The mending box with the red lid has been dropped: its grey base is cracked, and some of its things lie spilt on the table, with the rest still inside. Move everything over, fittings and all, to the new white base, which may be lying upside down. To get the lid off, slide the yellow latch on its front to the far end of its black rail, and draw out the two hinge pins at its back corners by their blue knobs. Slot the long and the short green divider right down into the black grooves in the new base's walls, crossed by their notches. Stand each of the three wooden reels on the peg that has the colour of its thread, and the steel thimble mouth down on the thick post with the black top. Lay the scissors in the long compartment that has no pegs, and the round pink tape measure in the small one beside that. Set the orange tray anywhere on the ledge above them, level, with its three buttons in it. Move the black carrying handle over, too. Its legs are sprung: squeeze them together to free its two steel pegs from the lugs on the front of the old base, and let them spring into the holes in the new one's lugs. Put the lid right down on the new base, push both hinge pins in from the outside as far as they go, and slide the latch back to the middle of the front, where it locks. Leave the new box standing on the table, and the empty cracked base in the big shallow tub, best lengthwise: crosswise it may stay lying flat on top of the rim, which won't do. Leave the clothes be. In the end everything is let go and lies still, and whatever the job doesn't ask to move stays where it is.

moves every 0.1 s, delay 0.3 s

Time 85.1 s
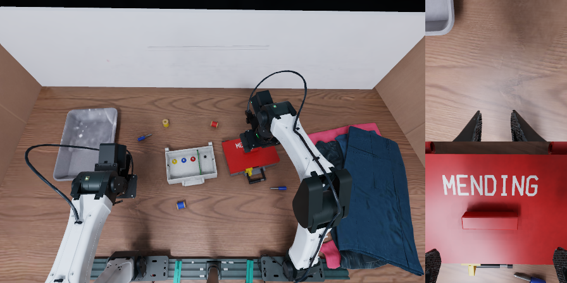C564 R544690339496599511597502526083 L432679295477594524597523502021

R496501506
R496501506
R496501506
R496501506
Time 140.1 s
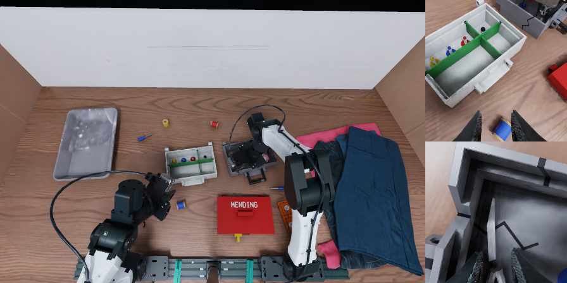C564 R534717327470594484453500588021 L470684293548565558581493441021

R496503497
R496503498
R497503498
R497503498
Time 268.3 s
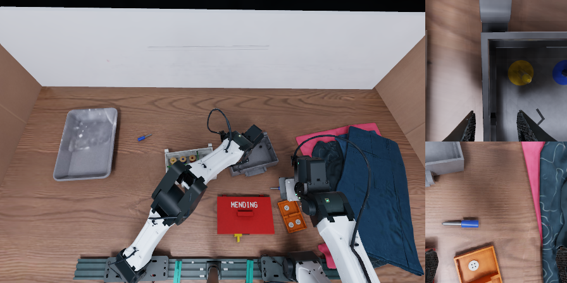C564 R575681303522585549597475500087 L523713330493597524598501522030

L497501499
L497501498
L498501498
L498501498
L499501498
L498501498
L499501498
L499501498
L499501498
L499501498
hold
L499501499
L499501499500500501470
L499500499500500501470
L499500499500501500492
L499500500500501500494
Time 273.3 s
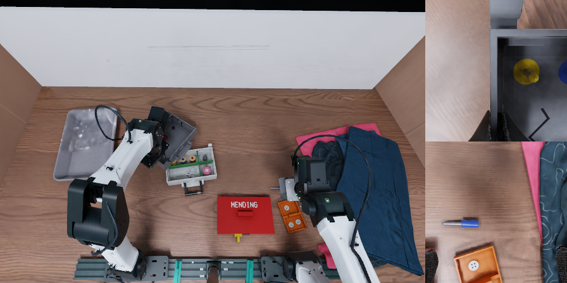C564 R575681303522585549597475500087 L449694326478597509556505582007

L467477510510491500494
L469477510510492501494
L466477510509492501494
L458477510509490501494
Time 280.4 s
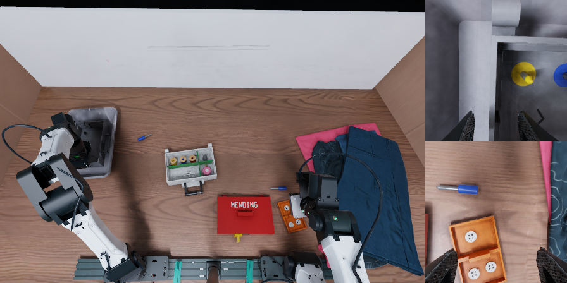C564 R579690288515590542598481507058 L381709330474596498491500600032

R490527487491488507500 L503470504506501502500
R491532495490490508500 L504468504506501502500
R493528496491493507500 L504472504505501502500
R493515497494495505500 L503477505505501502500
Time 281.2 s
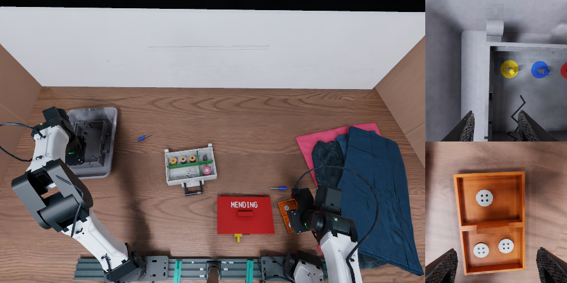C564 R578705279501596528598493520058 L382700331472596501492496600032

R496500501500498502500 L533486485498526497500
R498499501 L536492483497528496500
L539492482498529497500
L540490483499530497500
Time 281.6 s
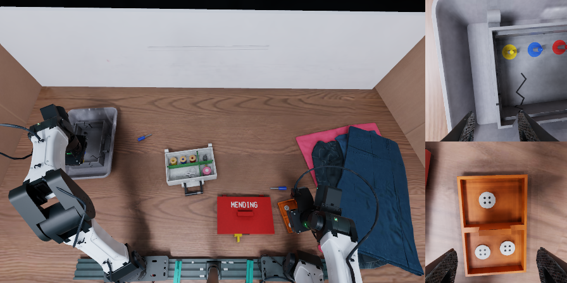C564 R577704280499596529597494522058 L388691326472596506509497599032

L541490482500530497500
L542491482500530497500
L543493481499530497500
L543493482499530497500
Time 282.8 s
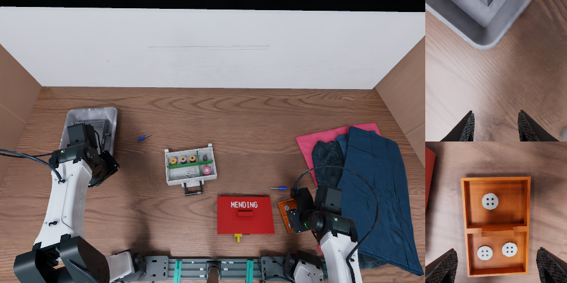C564 R577704280498596529597495523058 L420682307484597519578500562032

L523501485499514496500
L520502488499512497500
L520504487498511497500
L520504487498511497500
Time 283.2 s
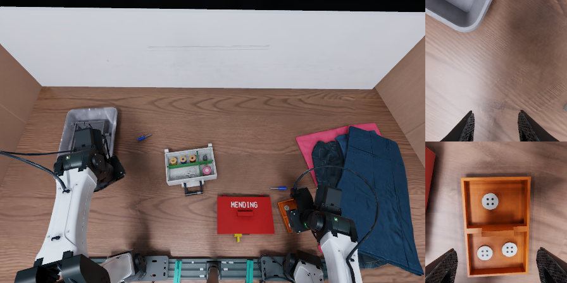C564 R577704280498596529597495523058 L425681304488597520587501549032

L518503488498510496500
L517503488498509496500
L517503488498509497500
L517503488499509497500
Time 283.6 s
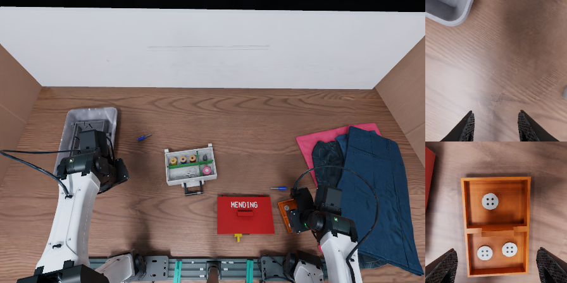C564 R577704280498596529597495523058 L428680302489597520591501542032

L515504488499508497500
L512505489499506497500
L510505490498504497500
L509505491498503496500
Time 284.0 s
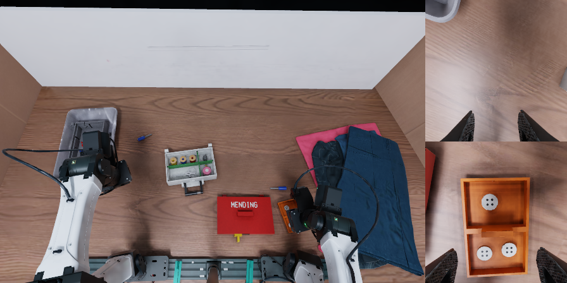C564 R577704280498596529597495523058 L431679301491597521593501537032

L509505492498503496500
L508505493499503497500
L508505493499503497500
L507504494499503497500
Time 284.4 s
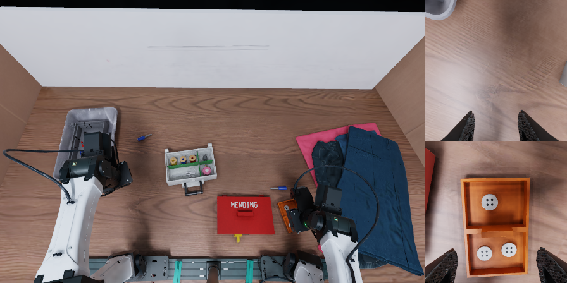C564 R577704280498596529597495523058 L431679300491598520594501535032

L505502496
L503502498
L501501499
hold
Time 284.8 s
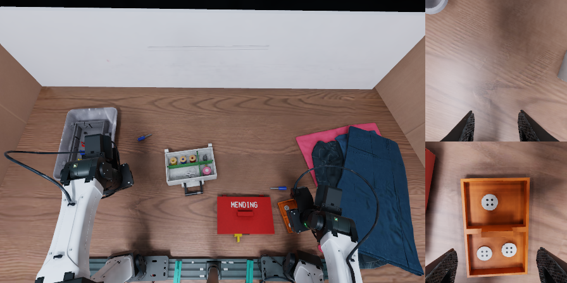C564 R577704280498596529597495523058 L433680299494598520594499533032

hold
hold
R501507500497500501500
R502513500493500502500
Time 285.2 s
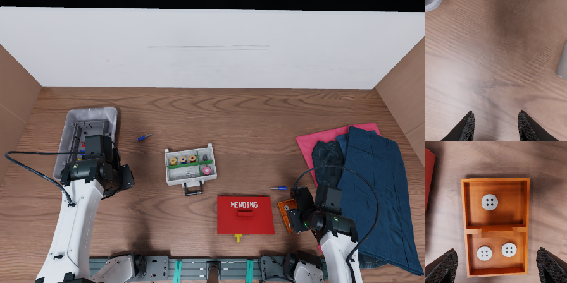C564 R577704280498596529597495523058 L433680298495598519595498532032

R502518501492499502500
R501517503493499502500
R501514503495499501500
R500511502496499501500
R500510502497499501500
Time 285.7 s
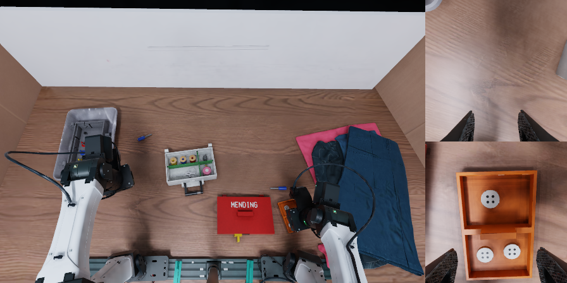C564 R577709280496598521597499523058 L433680298495598519595498532032

R500509502497499501500
R500509503497499501500
R500509503
R500507503499499500500
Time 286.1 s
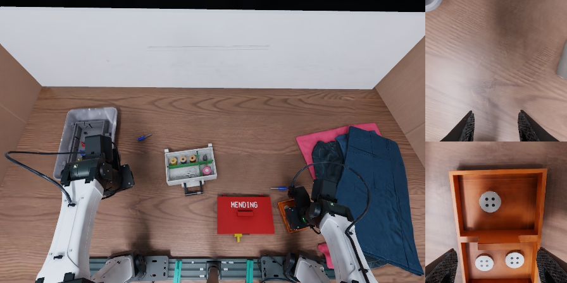C564 R577713280494599515597503523058 L433680298495598519595498532032

R499505501
R499503500
R500502501
R500502501
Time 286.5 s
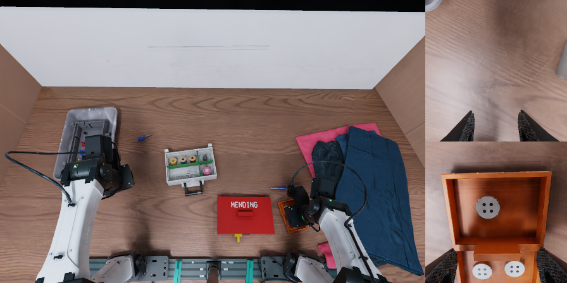C564 R577715281493599512597504523058 L433680298495598519595498532032

R499502501
R499502500
R500502499
R499502498
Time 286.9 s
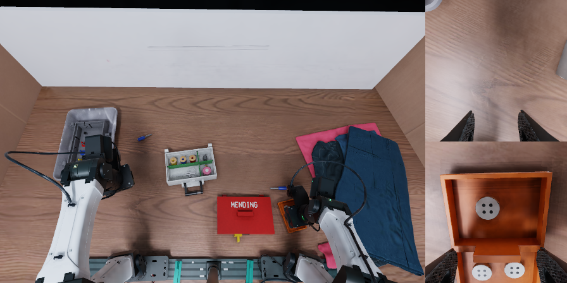C564 R577715281493599512597504523058 L433680298495598519595498532032

R499502498
R499502498
R499502498
R499502498
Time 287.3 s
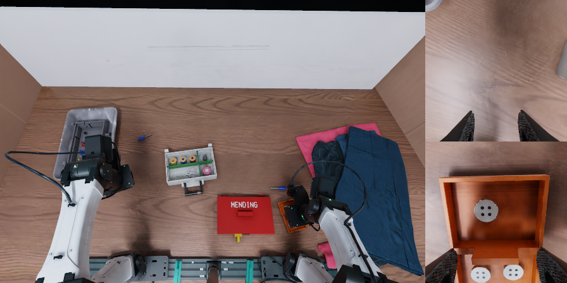C564 R577715281493599513597504523058 L433680298495598519595498532032

R499501498
R499501497499500501466
R499501498499500501466
R499501498499500500485
R500501498499500500494
R500501498499500500494
R499501498499500500494
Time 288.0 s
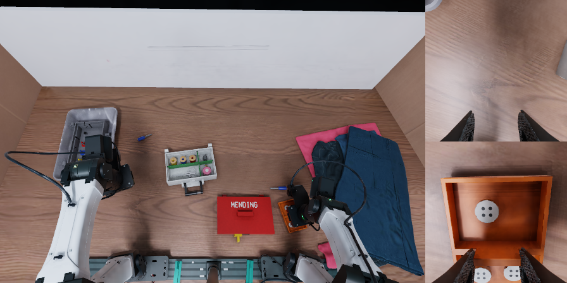C564 R577715281493599513597504523032 L433681298495598519595498532032

R499491497503500499504
R499481497507500498500
R499458500507500498500
R500441506505500499500
R498433525506501498500
R495431541508501498500
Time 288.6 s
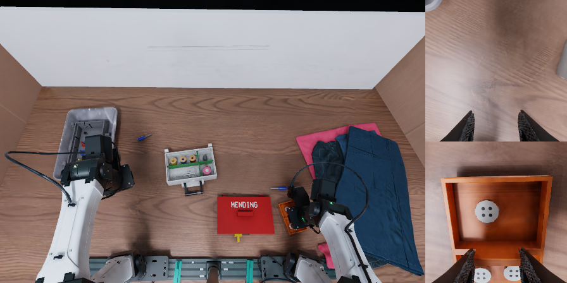C564 R577712279494599514597503523032 L433681298495598519595498532032

R489452545506503499500
R486473545503505500500
R484486543502506500500
R490488533503506499500
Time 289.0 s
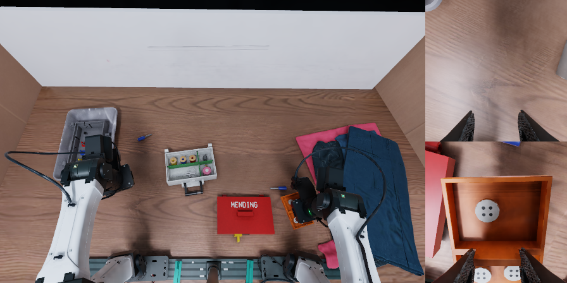C564 R574693284494599515597502526032 L433681298495598519595498532032

R488488534504506499500
R483489537504506499500
R478490543504505500500
R484490533505506500500
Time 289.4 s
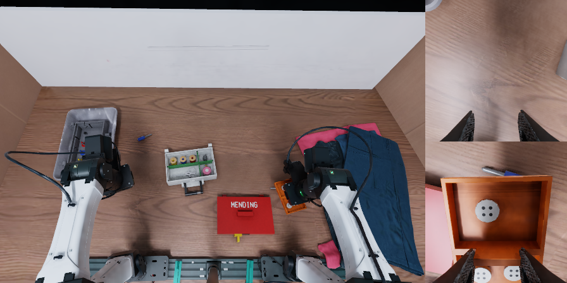C564 R569691295494599513597503525032 L433681298495598519595498532032

R482489532505506500500
R477489534505506500500
R471490539504505501500
R479490530504505501500
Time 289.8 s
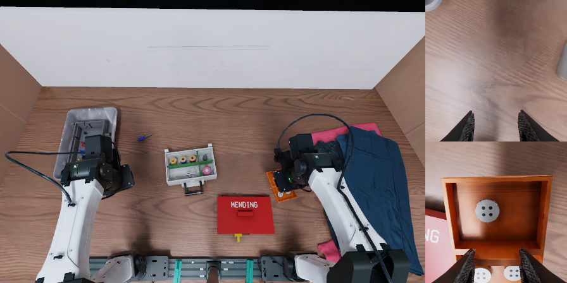C564 R563691305495599512597502524032 L433681298495598519595498532032

R477490528504505500500
R472489530505505500500
R465490533504505501500
R475491525504506501500
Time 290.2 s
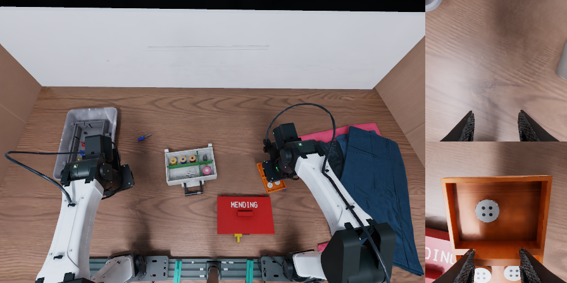C564 R555691313495599512597502523032 L433681298495598519595498532032

R474491522504506501500
R469490523504505500500
R461490526504505501500
R472492519503505501500
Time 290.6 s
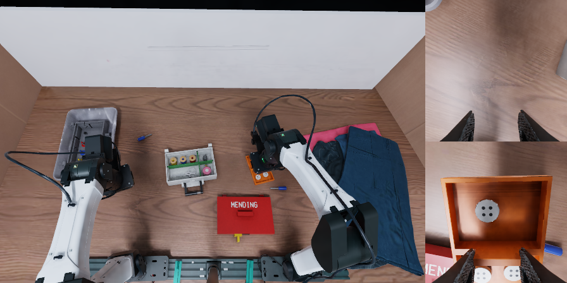C564 R545691320495599513598502522032 L433681298495598519595498532032

R472492516502506501500
R468490516503505500500
R459491518503505501500
R469492514503505501500
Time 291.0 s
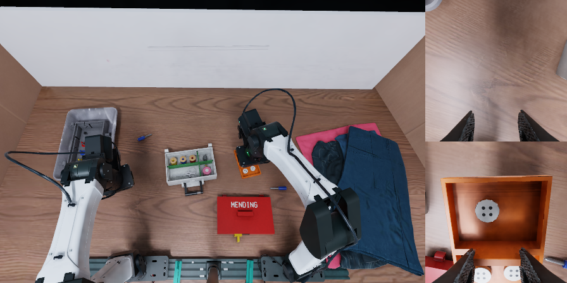C564 R535691325495599514598502521032 L433681298495598519595498532032

R470492512503505501500
R467491511503505500500
R458491511503505501500
R467493509503504501500
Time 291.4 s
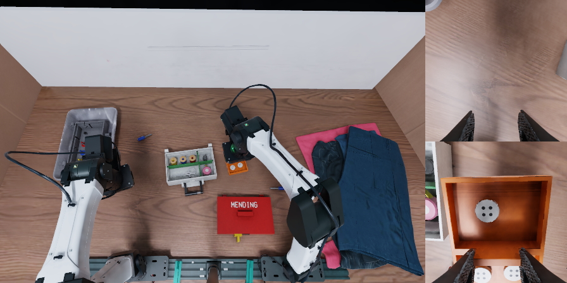C564 R524691328495599514598502520032 L433681298495598519595498532032

R468493507503505501500
R466492505503505501500
R458492505504505501500
R468493504503504501500
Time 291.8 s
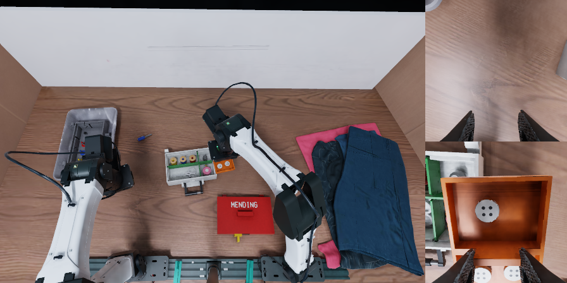C564 R511691329495599513598502520032 L433681298495598519595498532032

R469496503503505501500
R467498504503505501500
R462500503504505501500
R468500501503504501500
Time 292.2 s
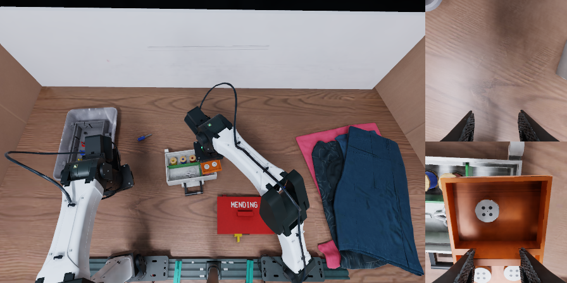C564 R500691329495599514598502520032 L433681298495598519595498532032

R479505502502505501500
R488507506502505501500
R492510507502505500500
R491509507503503501500
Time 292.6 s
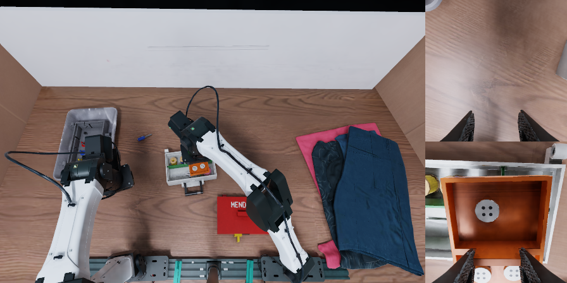C564 R489694328495599514598502518032 L433681298495598519595498532032

R490507506503503501500
R492506503502502500500
R494508503
R494508504
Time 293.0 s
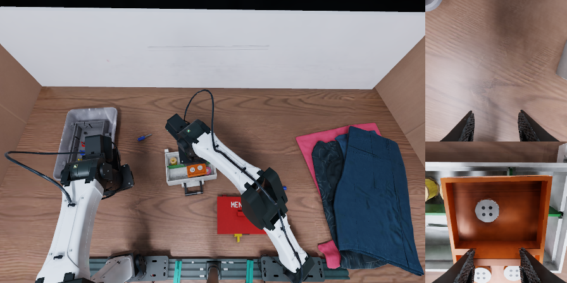C564 R488697329496599514599502516032 L433681298495598519595498532032

R494506505502502500500
R494505504502502500500
R495504504502502500500
R495501504503502500500
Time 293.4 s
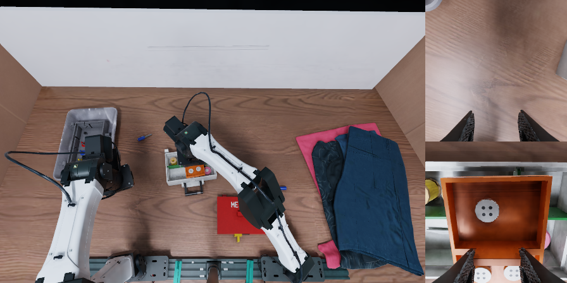C564 R486700328496599514599502516032 L433681298495598519595498532032

R496499504503502501500
R497498504502502500500
R498499503
R499498503
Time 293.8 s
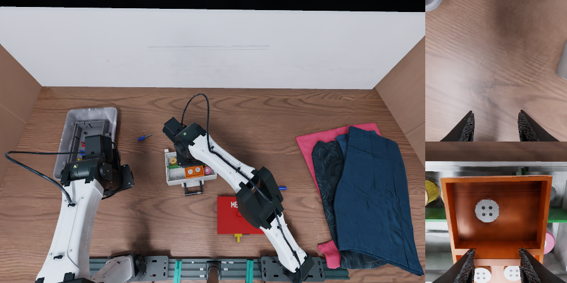C564 R485701328496599514599502516032 L433681298495598519595498532032

R498497503
R498496503
R498496502
R499498501
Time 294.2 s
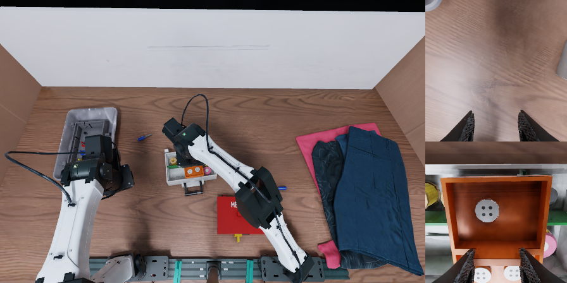C564 R485702329497599514599501515032 L433681298495598519595498532032

hold
hold
hold
hold
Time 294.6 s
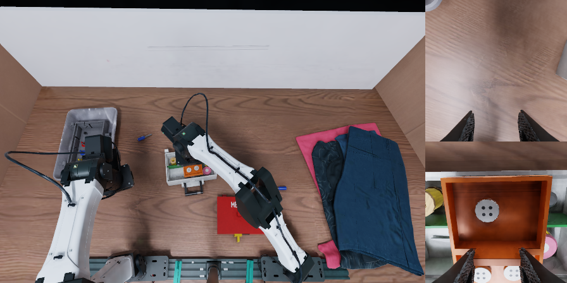C564 R485701330496599516599501514032 L433681298495598519595498532032

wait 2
R500503499
R501506499499500499500
R502509497
R502511497498501498500
R502512497497501498500
R502513498497501498500
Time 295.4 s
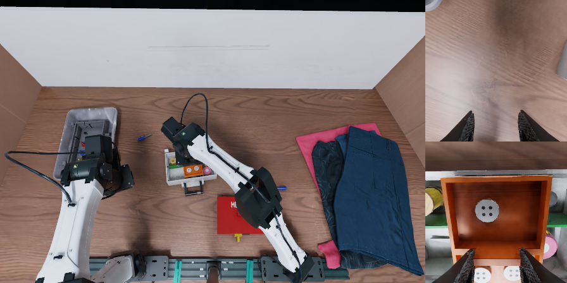C564 R485701329497599516599501514032 L433681298495598519595498532032

R501513499
R500507500
R501503499
R500503499
